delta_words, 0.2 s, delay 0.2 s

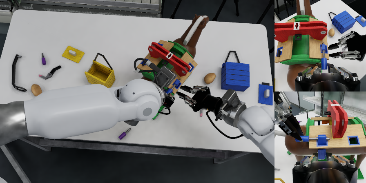R 144 907 347, -68 50 54, 62 1 78, 20. L 102 853 313, 33 87 38, 75 0 -66, 16. Camera 1081, 0 94 35, 100 0 0

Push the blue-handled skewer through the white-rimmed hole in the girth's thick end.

R tipaway 0 close 20 L right 1 tipaway 0 open 11
